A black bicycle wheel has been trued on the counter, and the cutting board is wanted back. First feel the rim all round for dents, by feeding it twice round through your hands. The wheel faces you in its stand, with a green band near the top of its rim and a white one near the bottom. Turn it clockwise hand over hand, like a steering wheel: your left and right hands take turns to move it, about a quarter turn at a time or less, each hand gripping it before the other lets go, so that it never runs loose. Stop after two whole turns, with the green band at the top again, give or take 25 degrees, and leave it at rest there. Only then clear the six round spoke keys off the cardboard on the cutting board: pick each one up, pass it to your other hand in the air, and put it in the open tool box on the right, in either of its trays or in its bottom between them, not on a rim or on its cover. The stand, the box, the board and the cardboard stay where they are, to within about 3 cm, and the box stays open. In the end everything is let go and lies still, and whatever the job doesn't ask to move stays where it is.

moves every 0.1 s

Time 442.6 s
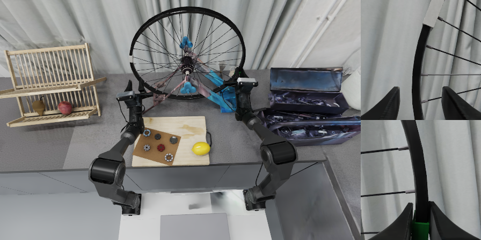C560 R569660416501473596599514503015 L446662402491475597598478503042

R498521501500500510490 L506535506499500489500
R500510501500500505490 L506532505499500491500
R501505501 L506524503498501496500
R501503501 L505516502
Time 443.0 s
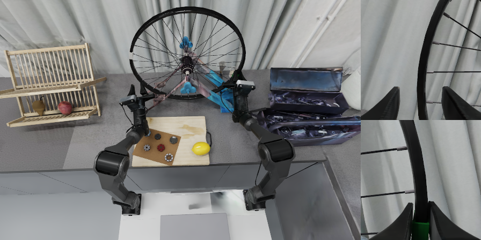C560 R568663416503473596598520502015 L446669403487475596595468505042

R501504501 L505511501498502501500
R501503501 L506509501498502502500
R500503501 L506509501498502502500
R500503501 L506510501497502502500
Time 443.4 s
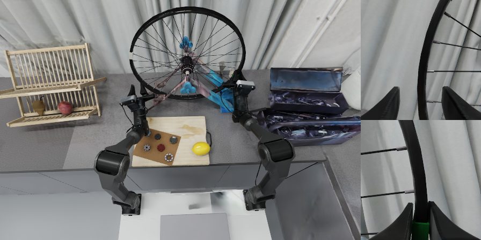C560 R568663416503473596598521503015 L446670403487475596594468505042

R501503501 L505509501497502502500
R501503500 L504506500
R501503500 L504504501
R501502500 L503502501
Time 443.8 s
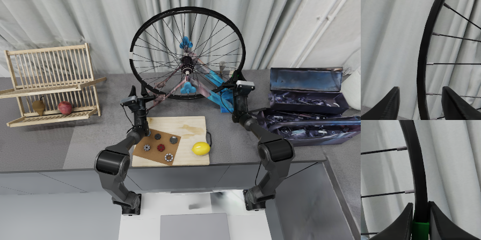C560 R568663416503473596598521503015 L447672403488477597595469504042

L502501501
L501500500
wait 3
L499498505
L499497511
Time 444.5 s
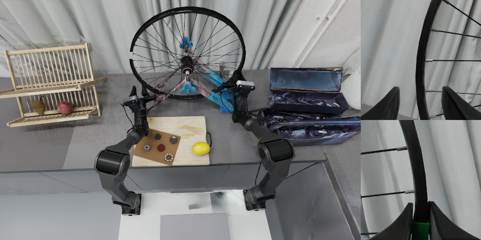C560 R568663416503473596598521503015 L448672404489478597595469504042

L498494520
L496492525501499499500
L495492524
L495493521
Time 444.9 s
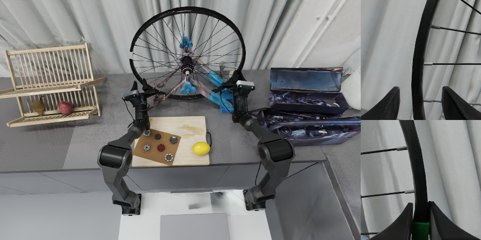C560 R568663416503473596598521503015 L448672411489478597595469504042

L495494513
L496494506
L496493501
L496492500
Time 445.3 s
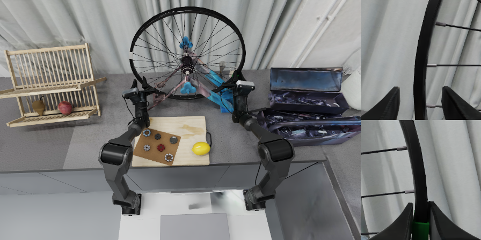C560 R568663416503473596598521503015 L447672414489479597595469504042

L496493500
L497495499
L499497499
L500497499
